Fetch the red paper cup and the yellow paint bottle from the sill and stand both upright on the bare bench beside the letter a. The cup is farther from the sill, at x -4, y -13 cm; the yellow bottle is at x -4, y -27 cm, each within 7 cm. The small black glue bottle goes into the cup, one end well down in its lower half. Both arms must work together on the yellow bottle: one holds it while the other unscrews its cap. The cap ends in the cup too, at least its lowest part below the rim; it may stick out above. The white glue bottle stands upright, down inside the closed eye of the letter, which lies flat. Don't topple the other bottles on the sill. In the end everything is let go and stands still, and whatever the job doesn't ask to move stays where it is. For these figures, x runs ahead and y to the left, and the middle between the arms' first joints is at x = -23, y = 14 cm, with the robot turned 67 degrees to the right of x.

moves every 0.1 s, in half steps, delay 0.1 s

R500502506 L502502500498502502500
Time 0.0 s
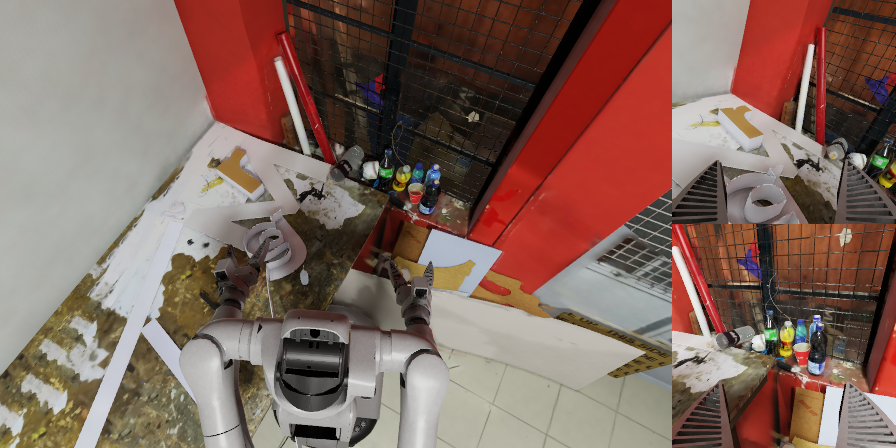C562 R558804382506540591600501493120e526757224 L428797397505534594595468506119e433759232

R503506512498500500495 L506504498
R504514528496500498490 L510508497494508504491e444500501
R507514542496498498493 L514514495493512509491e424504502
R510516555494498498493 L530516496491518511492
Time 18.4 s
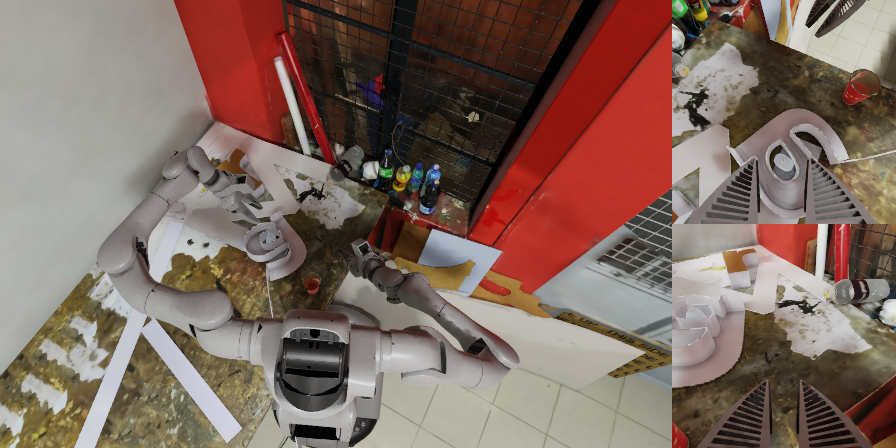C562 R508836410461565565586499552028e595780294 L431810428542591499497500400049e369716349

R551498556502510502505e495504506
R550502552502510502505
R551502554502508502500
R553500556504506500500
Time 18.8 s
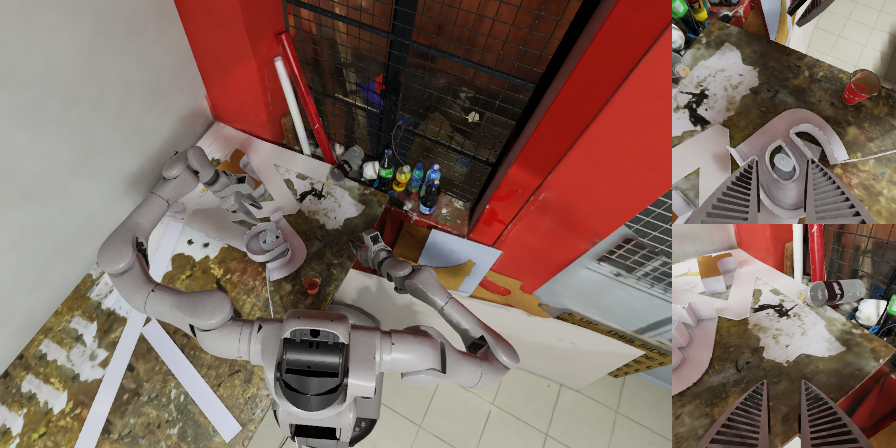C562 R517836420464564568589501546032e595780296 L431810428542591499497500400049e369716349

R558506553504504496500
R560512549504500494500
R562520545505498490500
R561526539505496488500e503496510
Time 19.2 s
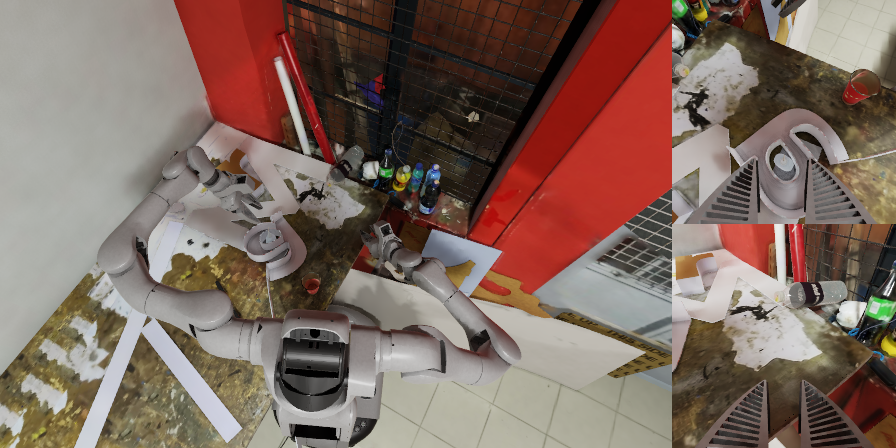C562 R528839430467564569589498545032e596778299 L431810428542591499497500400049e369716349

R561524539503496490500
R559524539503496490500
R559524539503496490500
R561524539503496490500
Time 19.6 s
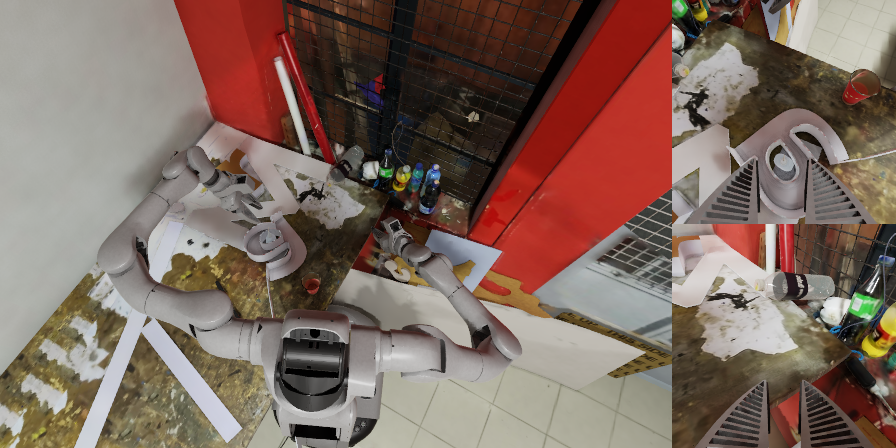C562 R539845437469565569587490548032e597777301 L431810428542591499497500400049e369716349

R562524541505496488500
R562522541505496488500
R560522541503494490500
R560522541503494490500
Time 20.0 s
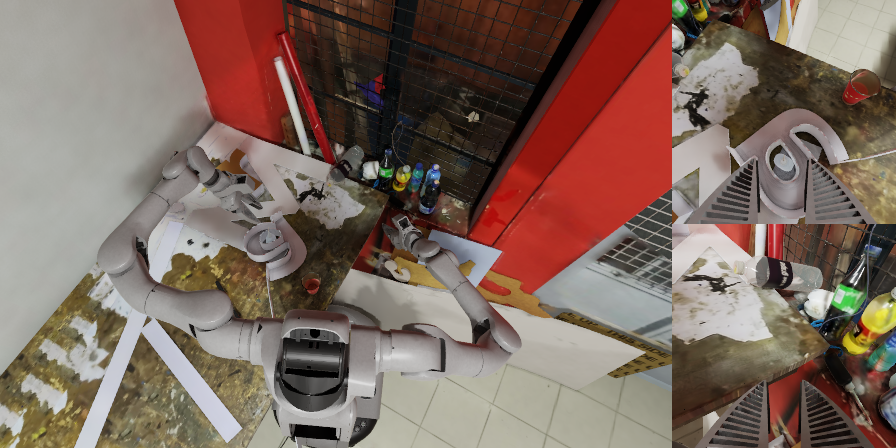C562 R551851444472566570585483551032e597776305 L431810428542591499497500400049e369716349

R560520543505496490500
R558520542505496490500
R557522540503496490500
R558522542503496490500
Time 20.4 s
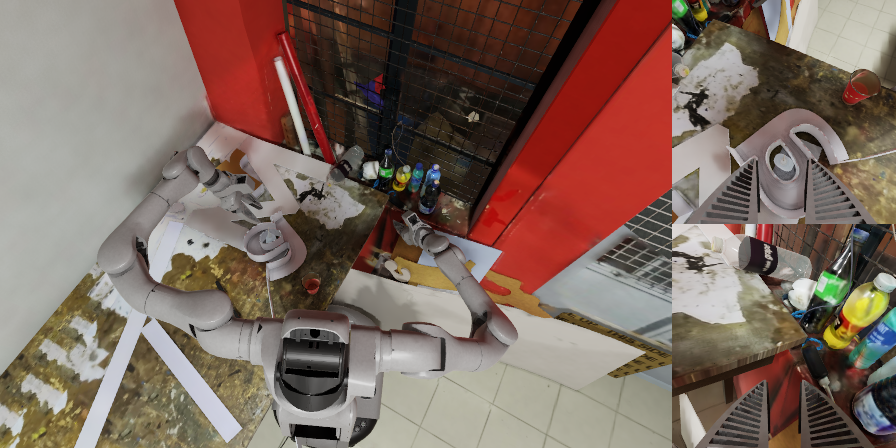C562 R563857451474567570581476553032e596777310 L431810428542591499497500400049e369716349

R534510527504496494500
R528508524504496496500
R532516524502496494500e482512520
R536514525502498494500
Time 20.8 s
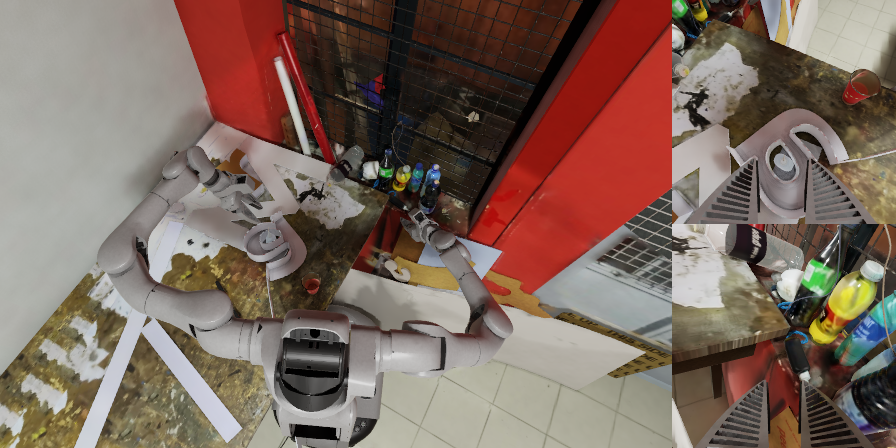C562 R571860456475567570579471555032e594778314 L431810428542591499497500400049e369716349

R517506515
R515506511502498496500
R517510511502496494500
R517508513
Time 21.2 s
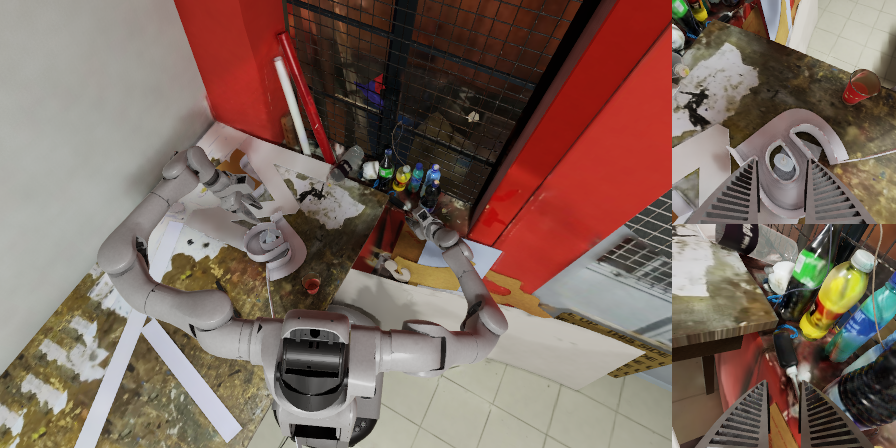C562 R575862459476567571577469555032e591779317 L431810428542591499497500400049e369716349

R513504511
R511504509
R509506507502498496500
R508506505
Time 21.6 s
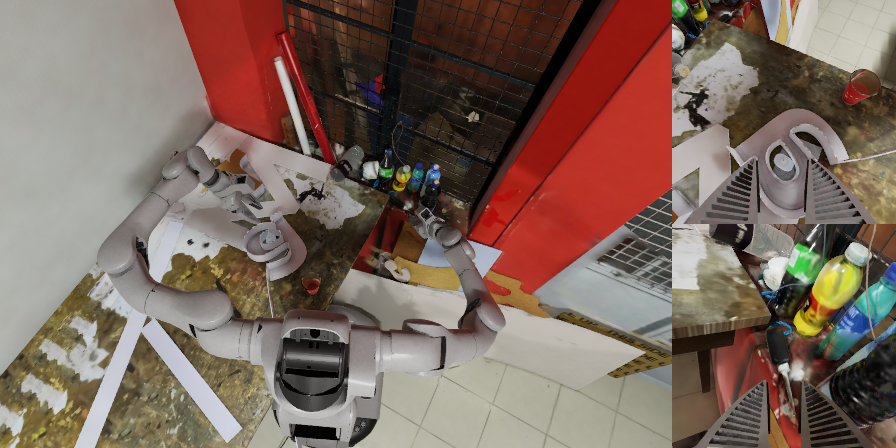C562 R578863461477566571577468555032e590779320 L431810428542591499497500400049e369716349

R508504505
R510504505
R506504504
hold
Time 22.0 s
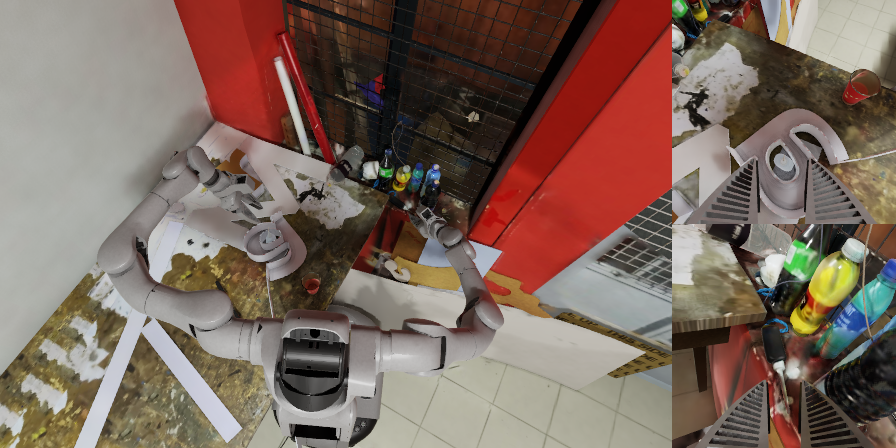C562 R580864462477566571576467555032e589779321 L431810428542591499497500400049e369716349

hold
hold
hold
hold
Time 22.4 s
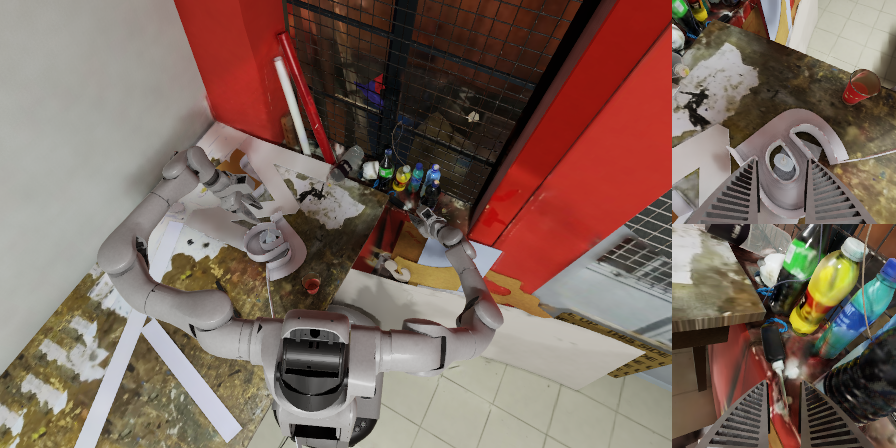C562 R580864462477566571576466555032e589779321 L431810428542591499497500400049e369716349

hold
R496506506500498498493
R495514510500496498493
R490520523500494500493
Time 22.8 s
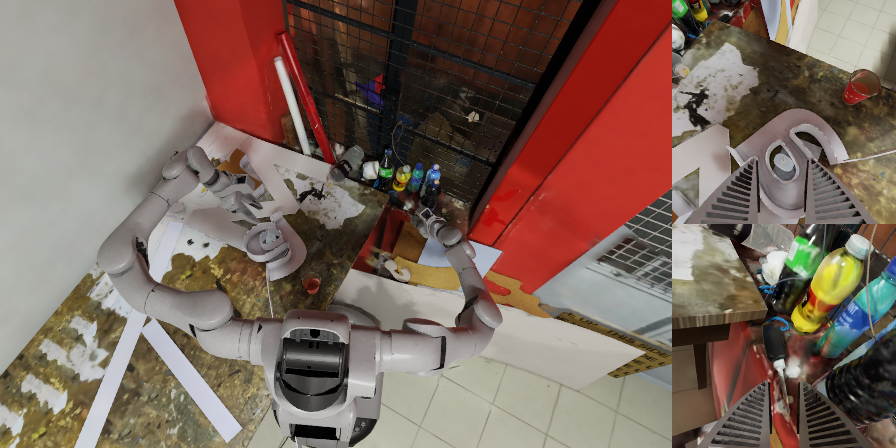C562 R579866463477567571575466557025e587780324 L431810428542591499497500400049e369716349

R486526531500494500500
R487522537
R487520535
R486520531
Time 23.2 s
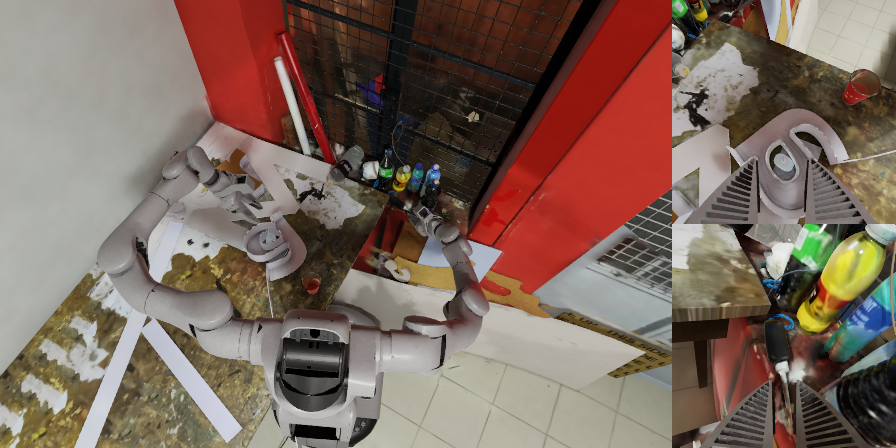C562 R578872468475567570573466559021e580780331 L431810428542591499497500400049e369716349

R486520529
R492510521
R495502514e463490539
R498502506e468490531
